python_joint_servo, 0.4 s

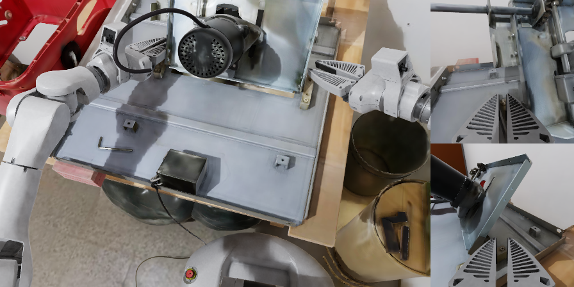R joints -28 -36 -32 -75 33 -26 43, 746 -67 190, 56 75 -36, 80 -60 -1, 21. L joints 36 45 18 -80 -40 41 -20, 797 316 181, 83 -32 -46, -35 -93 0, 13. Camera 230 29 827, 42 15 -90, 17 -98 -9
right.servo_j([-0.495, -0.632, -0.559, -1.302, 0.580, -0.446, 0.744])
right.gripper.move(0.021)
left.servo_j([0.620, 0.790, 0.310, -1.392, -0.698, 0.708, -0.348])
left.gripper.move(0.013)

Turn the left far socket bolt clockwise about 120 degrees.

right.gripper.move(0.022)
left.servo_j([0.626, 0.791, 0.310, -1.393, -0.699, 0.702, -0.348])
left.gripper.move(0.010)
